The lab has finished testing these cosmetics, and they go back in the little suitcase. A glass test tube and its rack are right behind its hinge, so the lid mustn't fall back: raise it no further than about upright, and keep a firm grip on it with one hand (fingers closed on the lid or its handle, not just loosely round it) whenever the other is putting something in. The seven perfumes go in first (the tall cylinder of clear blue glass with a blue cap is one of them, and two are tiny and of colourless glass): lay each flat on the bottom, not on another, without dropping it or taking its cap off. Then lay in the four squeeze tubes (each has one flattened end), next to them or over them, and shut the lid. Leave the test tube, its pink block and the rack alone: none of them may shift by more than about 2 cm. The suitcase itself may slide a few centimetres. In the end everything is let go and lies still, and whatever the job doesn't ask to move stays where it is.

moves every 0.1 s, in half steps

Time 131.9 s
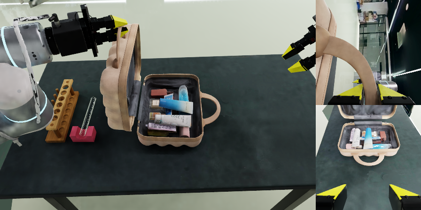C550 R592613384435576503505500600052e652535260 L476581388593502537503400498014e338609283

L560506499502500522490
L573506496502500526490
L575512495502502529490
L578516496502502532490
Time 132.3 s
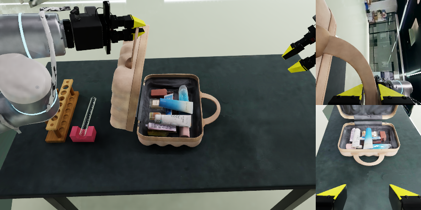C550 R592613384435576503505500600052e652535260 L489583388591517537520402498014e345590289

L573516496503500530490
L573520496503500530490
L573526496503502530490
L569526497502502529490
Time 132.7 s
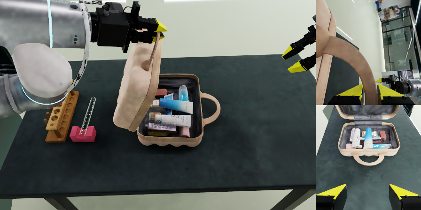C550 R592613384435576503505500600052e652535260 L501586387587532537535407497014e354573293

L569530497502500529490
L569536497503500530490
L566536497502502529490
L563540497502502529490
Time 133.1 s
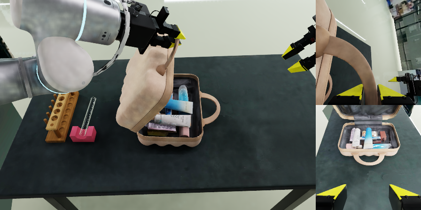C550 R592613384435576503505500600052e652535260 L513592387580547538552415496014e367559296

L566546497503502530490
L563546497502502529490
L560548496502502529490
L560552496502502529490
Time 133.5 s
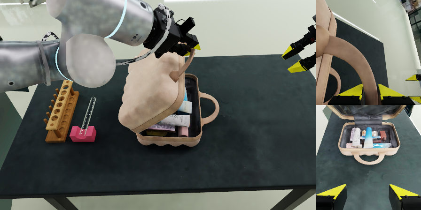C550 R592613384435576503505500600052e652535260 L525601386569562538568427496014e382550298

L558550496502502529490
L555554496502502529490
L555556496502502529490
L553554497502502526490
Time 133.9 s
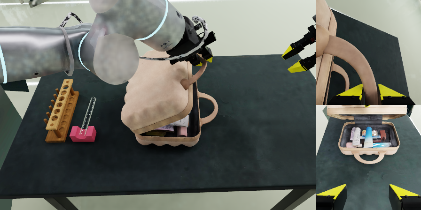C550 R592613384435576503505500600052e652535260 L534612386556574538581441495014e397545300

L552558495504502528490
L549564495504502528490
L546560494504502528490
L544562494501502527490
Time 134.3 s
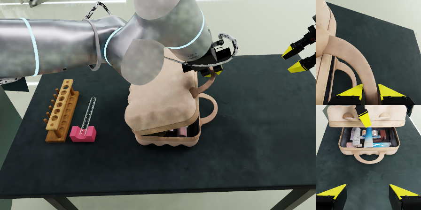C550 R592613384435576503505500600052e652535260 L540622386543581539589455495014e410543301

L542566495502502529490
L539564495502502526490
L536566495502502526490
L532570495504502528490
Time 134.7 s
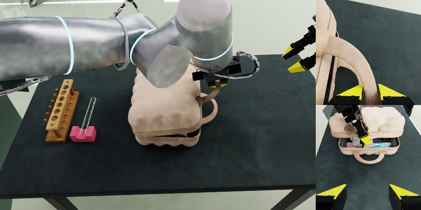C550 R592613384435576503505500600052e652535260 L546636386525588539597474495014e426544302

L531568494502502526490
L526562495503502523490
L522552496502502519490
L519544495502502516490
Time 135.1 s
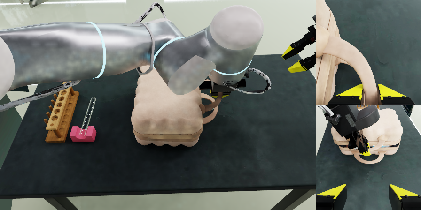C550 R592613384435576503505500600052e652535260 L548648386512591540599490494014e438546303

L515534496503502513490
L513528497500502510490
L512520496501500507490
L510514497501500504490
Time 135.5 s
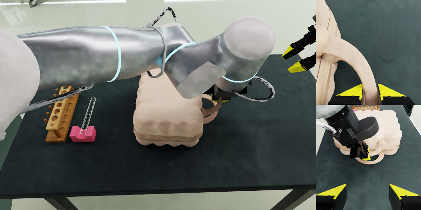C550 R592613384435576503505500600052e652535260 L549653385506591540600496494014e444548303

L509510498501502504490
L506510498501502504490
L506510498501500504490
L506510498501500504490
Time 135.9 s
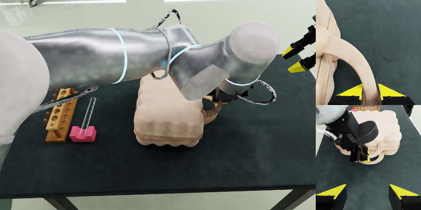C550 R592613384435576503505500600052e652535260 L549656385503591541600499494014e446549302

L506510498501500504490
L506508498
L506504498501502502528
L504500499501502502528
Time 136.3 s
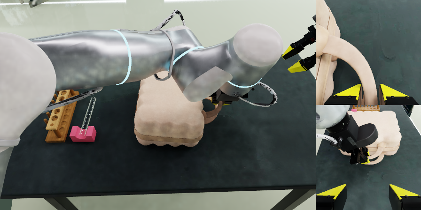C550 R592613384435576503505500600052e652535260 L549657385502591541600501494019e448550302

L504500499501500502521
hold
hold
hold
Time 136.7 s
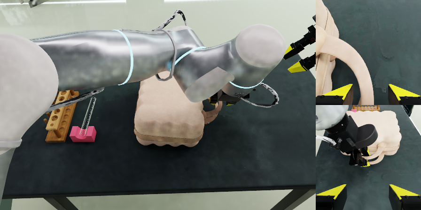C550 R592613384435576503505500600052e652535260 L550657385501591541600501494040e448549302

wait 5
L499466486
L498432471
L503402468
L508390468
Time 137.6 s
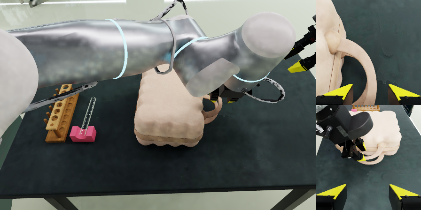C550 R592613384435576503505500600052e652535260 L549646380500591540600503495040e446543298

L508390471
L506392472
L506392475
L506392478
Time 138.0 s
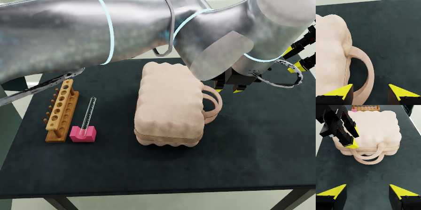C550 R592613384435576503505500600052e652535260 L549629375500591540600503495040e443535292

L506428488
L508464497
L502492499
hold
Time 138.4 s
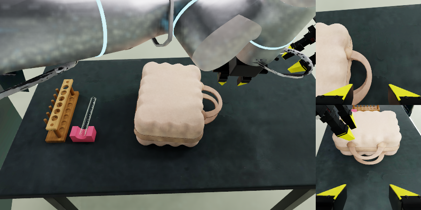C550 R592613384435576503505500600052e652535260 L550622375501591542600501494040e442533289

hold
hold
hold
hold
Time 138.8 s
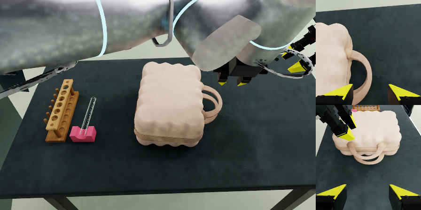C550 R592613384435576503505500600052e652535260 L550622374501591541600502494040e441533289

hold
hold
hold
hold
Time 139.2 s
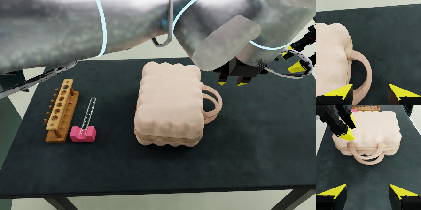C550 R592613384435576503505500600052e652535260 L550622374501591541600502494040e441533289

hold
hold
hold
hold
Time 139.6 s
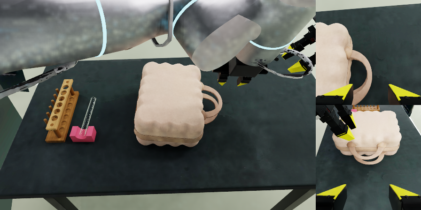C550 R592613384435576503505500600052e652535260 L550622374501591541600502494040e441533289

done
